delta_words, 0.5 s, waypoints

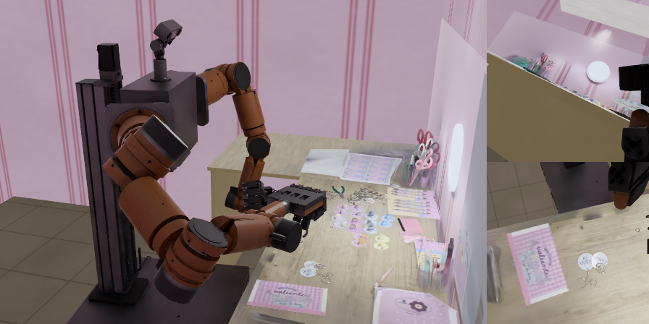R 144 732 1433, -13 97 19, -95 -7 -32, 51, tips -96 -73 150, -103 -124 153, -79 -143 151, -37 -90 44, -19 -109 35. L 135 826 1756, 96 0 -28, -11 -92 -37, 0, tips -101 86 136, -84 95 132, -44 81 110, -37 91 42, -18 109 35. Base. Camera 856, 0 34 94, 100 0 0

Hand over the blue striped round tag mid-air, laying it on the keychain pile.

R left 2 up 9 away 10 tipaway 2 ccw 1 tipright 1 close 1t500500500i500501500m500500500r500500499l500500499 L left 1 up 26 tipaway 1 cw 3 tipleft 1 open 1t500500500i500500500m500500500r500500500l500500500
